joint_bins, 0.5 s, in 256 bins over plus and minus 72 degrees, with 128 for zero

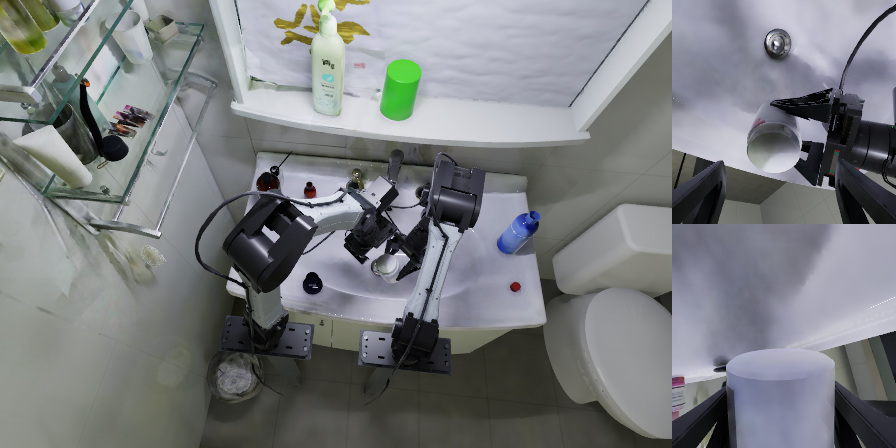R joints -11 145 81 -74 -24 32, 235 -136 50, -59 53 -61, -75 -65 16, 62. L joints -38 97 55 -32 11 -86, 246 -78 157, 9 -32 -94, 71 -65 28, 74. Camera -174 -3 1031, 48 3 -88, 10 -100 2

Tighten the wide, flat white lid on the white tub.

129 128 127 129 127 130 53 128 128 128 128 128 128 192
